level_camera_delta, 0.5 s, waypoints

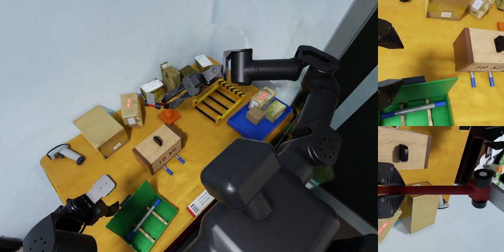R -98 679 576, -79 58 -18, -51 -46 73, 14. L -286 771 209, 0 90 43, 69 31 -65, 52. Camera 1002, 0 83 56, 100 0 0

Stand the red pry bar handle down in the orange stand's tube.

R492495579454543517486 L477505454495435481501
